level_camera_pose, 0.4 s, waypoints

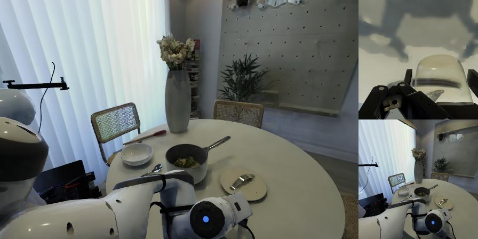R 177 578 455, 37 71 60, -85 -1 52, 71. Camera 603, 0 40 92, 100 1 0
R544645364537571560415499552071

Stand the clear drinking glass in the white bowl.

R544638364536572559415499553072
